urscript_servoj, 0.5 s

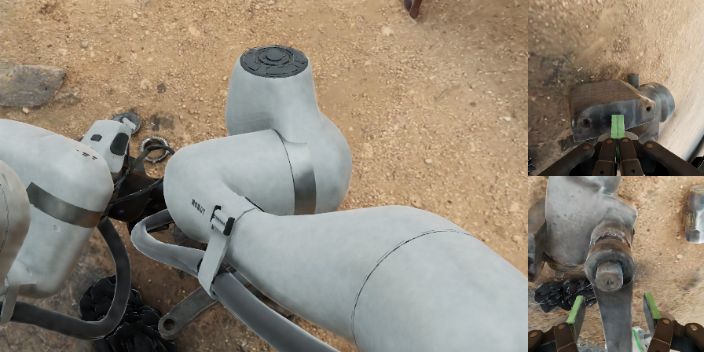R joints -1 2 33 -127 9 117 67, 385 16 204, -26 3 -96, -61 -78 14, 69. L joints -26 5 21 -145 -75 139 29, 470 122 127, 19 -63 -76, 46 -63 63, 1. Camera 52 -56 1105, 46 8 -89, 17 -99 0
servoj([-0.0242, 0.0417, 0.5703, -2.2216, 0.1596, 2.0435, 1.1707]) # right
rq_move(61) # right
servoj([-0.4540, 0.0799, 0.3703, -2.5327, -1.3044, 2.4329, 0.5083]) # left
rq_move(253) # left

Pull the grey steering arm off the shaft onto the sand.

servoj([-0.0189, 0.0597, 0.5702, -2.2404, 0.1558, 2.0783, 1.1713]) # right
rq_move(67) # right
servoj([-0.4522, 0.1135, 0.3692, -2.5186, -1.3306, 2.4250, 0.5370]) # left
